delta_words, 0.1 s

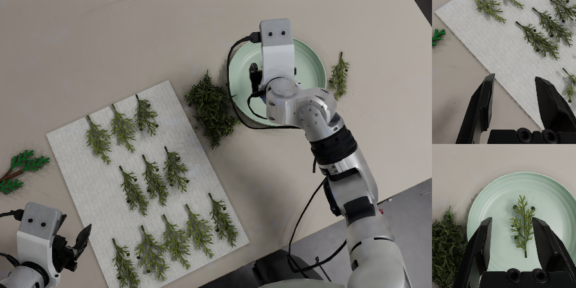R 92 825 401, -7 69 72, 99 0 10, 41. L -236 838 116, 26 67 69, 94 -1 -34, 42. Camera 926, 0 96 29, 100 0 0

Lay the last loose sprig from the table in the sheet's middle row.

R right 38 away 18 cw 4 tipleft 1 open 1 L right 0 tipaway 0 open 1
